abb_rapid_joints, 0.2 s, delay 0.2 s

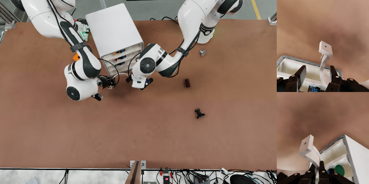R joints 18 31 8 -96 29 101 44, 453 -159 157, -54 32 -78, -50 -86 -1, 9. L joints -35 37 -14 -85 -16 118 -79, 436 -29 159, -28 -25 -93, 67 -74 0, 51. Camera 859 32 1049, -33 -2 -94, 0 100 -2
T_ROB_R: MoveAbsJ [18.4,30.5,8.1,-96.3,28.7,101.3,44.5], vmax, fine, tool0;
T_ROB_R: g_MoveTo 8.9;
T_ROB_L: MoveAbsJ [-35.0,37.4,-13.8,-85.0,-16.2,118.4,-79.2], vmax, fine, tool0;
T_ROB_L: g_MoveTo 51.4;

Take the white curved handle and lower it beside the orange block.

T_ROB_R: MoveAbsJ [18.4,30.5,8.3,-96.3,28.7,101.3,44.5], vmax, fine, tool0;
T_ROB_R: g_MoveTo 0.4;
T_ROB_L: MoveAbsJ [-35.1,37.1,-13.9,-85.6,-16.3,118.8,-79.3], vmax, fine, tool0;
T_ROB_L: g_MoveTo 51.6;
